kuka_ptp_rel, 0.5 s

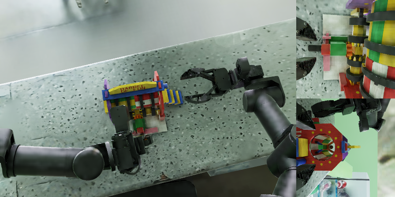R joints -41 -41 56 -45 -65 -30 91, 459 -194 117, 0 100 -2, 100 0 -1, 70. L joints -78 36 -110 -132 138 -18 67, 314 -20 53, 27 -25 -93, 1 -97 26, 33. Camera 148 -13 1018, 31 -5 -95, -17 -99 0

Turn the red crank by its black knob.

R: GRIP(70.2)
L: PTP_REL {A1 0.99, A2 -1.21, A3 -0.78, A4 2.49, A5 -0.74, A6 0.23, A7 -1.44}
L: GRIP(33.8)
